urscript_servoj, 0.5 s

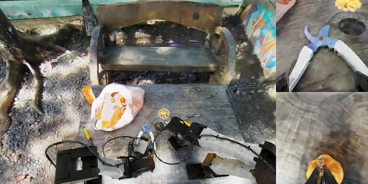R joints 47 65 35 -48 3 20, 142 -169 49, 18 11 -98, 46 -89 -2, 5. L joints -85 100 32 18 -52 -42, 161 -5 35, 82 -32 -48, -38 -93 -2, 75. Camera -98 24 929, 54 -3 -84, -9 -100 -2
servoj([0.8202, 1.1334, 0.6128, -0.8454, 0.0533, 0.3433]) # right
rq_move(243) # right
servoj([-1.4816, 1.7453, 0.5619, 0.3061, -0.9032, -0.7412]) # left
rq_move(61) # left

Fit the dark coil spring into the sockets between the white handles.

servoj([0.7082, 1.3127, 0.7175, -0.7892, -0.1759, -0.0548]) # right
rq_move(255) # right
servoj([-1.4812, 1.7917, 0.6355, 0.2216, -0.9346, -0.8169]) # left
rq_move(0) # left
